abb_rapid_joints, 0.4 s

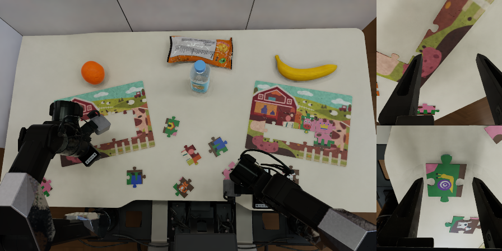R joints 52 95 -58 53 1 -36, 120 -161 31, 0 0 -100, 100 -1 0, 54. L joints -1 98 -69 62 0 44, 223 329 65, 0 0 -100, -69 -72 1, 59. Camera 147 -2 849, 19 5 -98, 1 -100 -5
T_ROB_R: MoveAbsJ [52.0,95.3,-57.5,53.3,1.2,-35.7], vmax, fine, tool0;
T_ROB_R: g_MoveTo 53.6;
T_ROB_L: MoveAbsJ [-0.5,98.5,-68.8,62.4,-0.3,43.7], vmax, fine, tool0;
T_ROB_L: g_MoveTo 59.0;

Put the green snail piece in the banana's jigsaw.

T_ROB_R: MoveAbsJ [52.2,96.1,-56.1,51.4,1.4,-35.6], vmax, fine, tool0;
T_ROB_R: g_MoveTo 52.2;
T_ROB_L: g_MoveTo 58.7;
